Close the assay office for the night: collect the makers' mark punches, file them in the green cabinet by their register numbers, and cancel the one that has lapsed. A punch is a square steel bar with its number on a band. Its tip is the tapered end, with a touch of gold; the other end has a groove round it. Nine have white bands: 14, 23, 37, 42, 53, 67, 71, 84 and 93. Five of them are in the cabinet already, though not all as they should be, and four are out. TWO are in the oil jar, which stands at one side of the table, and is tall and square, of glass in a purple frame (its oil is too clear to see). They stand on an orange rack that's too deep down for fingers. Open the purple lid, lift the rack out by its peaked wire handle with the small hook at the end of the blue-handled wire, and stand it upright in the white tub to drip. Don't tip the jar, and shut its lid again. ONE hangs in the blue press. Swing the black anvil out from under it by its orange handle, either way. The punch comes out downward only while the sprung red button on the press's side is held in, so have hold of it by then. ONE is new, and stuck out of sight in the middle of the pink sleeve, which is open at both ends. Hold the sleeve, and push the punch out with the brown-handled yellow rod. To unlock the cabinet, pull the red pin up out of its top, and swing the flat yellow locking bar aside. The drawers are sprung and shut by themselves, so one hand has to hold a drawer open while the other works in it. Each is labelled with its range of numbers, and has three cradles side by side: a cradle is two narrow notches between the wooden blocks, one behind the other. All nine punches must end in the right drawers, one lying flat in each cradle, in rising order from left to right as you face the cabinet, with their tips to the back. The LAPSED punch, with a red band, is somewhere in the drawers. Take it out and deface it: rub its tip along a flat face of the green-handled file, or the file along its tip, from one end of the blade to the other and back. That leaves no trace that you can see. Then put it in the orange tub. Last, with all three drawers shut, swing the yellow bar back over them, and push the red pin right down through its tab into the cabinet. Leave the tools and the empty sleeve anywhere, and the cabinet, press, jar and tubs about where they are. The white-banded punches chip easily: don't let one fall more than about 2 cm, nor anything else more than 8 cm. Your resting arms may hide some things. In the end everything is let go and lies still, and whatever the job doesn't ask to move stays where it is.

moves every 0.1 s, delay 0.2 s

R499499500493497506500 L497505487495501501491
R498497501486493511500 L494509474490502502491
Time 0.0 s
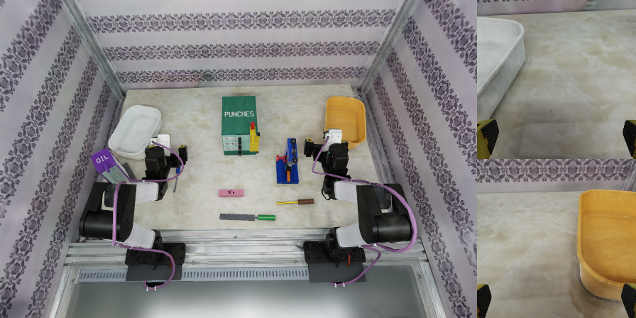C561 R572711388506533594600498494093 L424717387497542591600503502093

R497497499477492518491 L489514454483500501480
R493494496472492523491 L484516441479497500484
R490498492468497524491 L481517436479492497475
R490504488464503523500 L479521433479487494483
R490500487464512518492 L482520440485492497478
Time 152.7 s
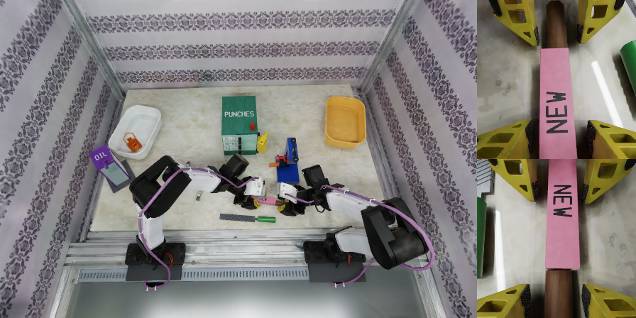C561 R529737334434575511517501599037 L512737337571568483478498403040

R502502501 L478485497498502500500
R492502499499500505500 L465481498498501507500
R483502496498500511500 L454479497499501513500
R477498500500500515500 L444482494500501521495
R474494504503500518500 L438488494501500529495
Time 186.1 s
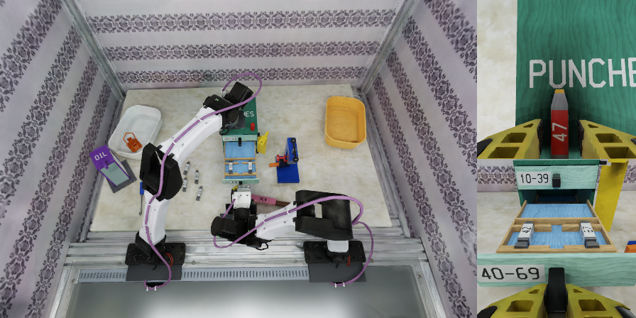C561 R493715343498518598600500502012 L485698401500585553600501500026

L502485500509500500500
L504471501519500500500
L501457500529495493500
L501439498536492486500
L492441491529485472500
L485449485520479460500
L470473468508481465500
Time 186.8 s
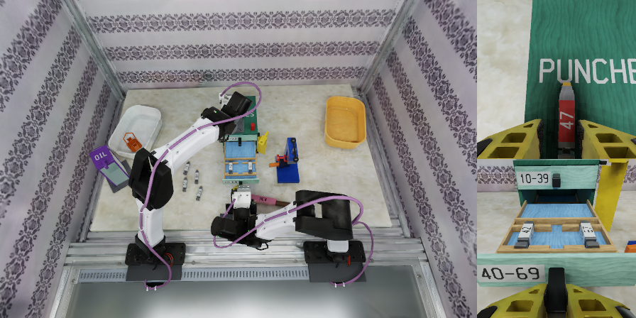C561 R493715343498518598600500502012 L483694399499574567600498504026

L461493452500487474500
L453516443493498493500
L450530438489507508500
L455537442489513512500
L457542444489516513500
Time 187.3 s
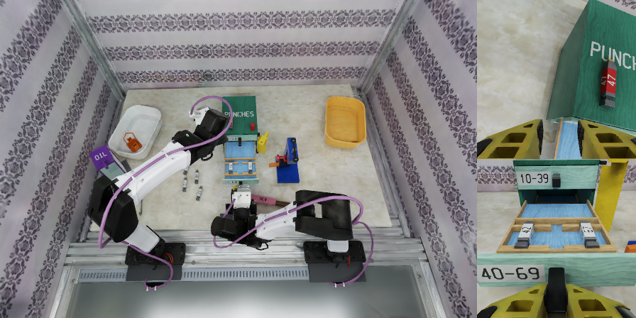C561 R493715343498518598600500502012 L469691383504569572594473520026

L458546444489518512500
L460546444489519511500
L463546447490518510500
L465546451490517510500
L474543464493515507500
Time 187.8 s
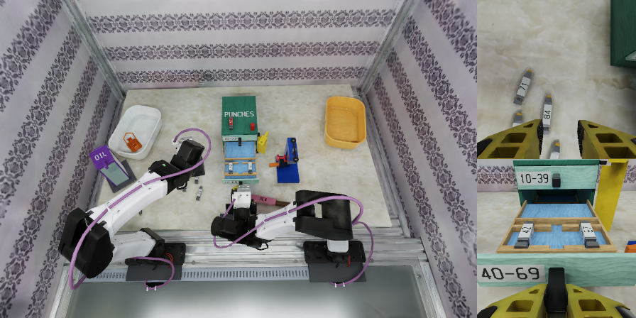C561 R493715343498518598600500502012 L449710361502579561599491509026

L481539476496514505500
L490531489497508502500
L495524499497503500500
L501512504
L503507503500502497500
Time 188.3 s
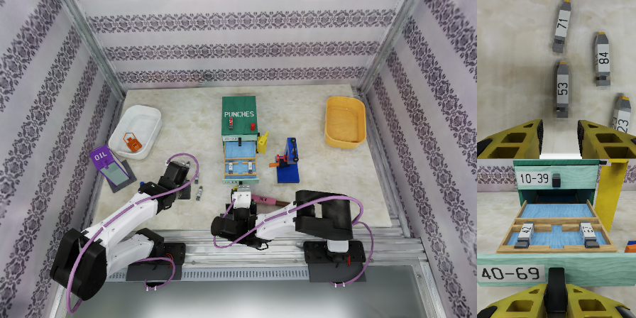C561 R493715343498518598600500502012 L437727349498586551600502500026

L504503500501503497500
L504502498500503497500
L503503497500503498500
L502503497500503498500
L502502497
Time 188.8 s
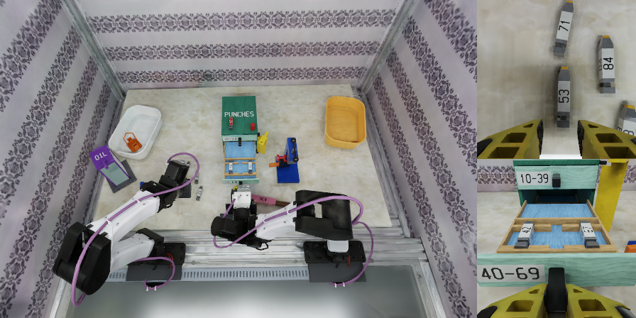C561 R493715343498518598600500502012 L437728350499586551600501500026

L502499499
L502497501
L501498501
hold
hold
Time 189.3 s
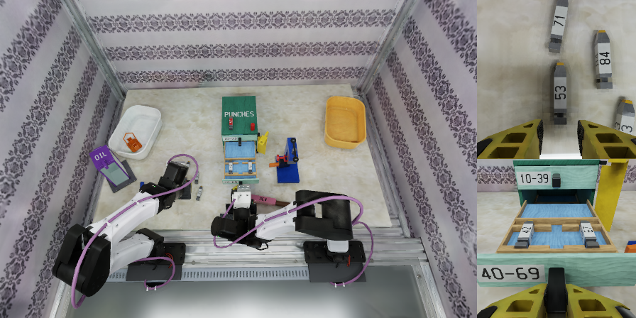C561 R493715343498518598600500502012 L438729349501586551600500498026

hold
L501505506
L502509512502500499500
L503512514
L503512514
L503510512
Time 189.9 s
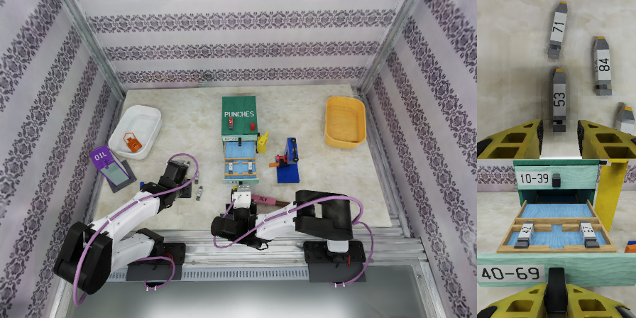C561 R493715343498518598600500502012 L438730351501585552600499498026

L502509510
L502510507
L501511506
L500513504498500501500
L499513502497500501500
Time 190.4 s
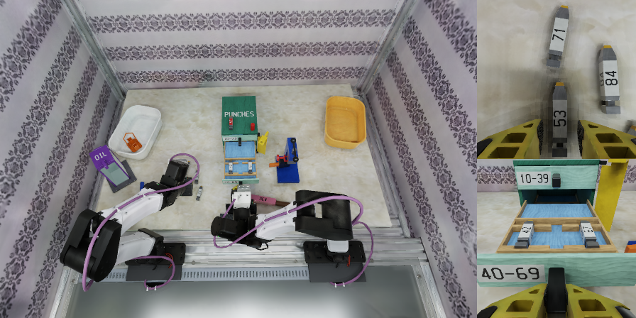C561 R493715343498518598600500502012 L438734355502585553600499498026

L499510501
L500507500
L500505500
L500505499
L500506498
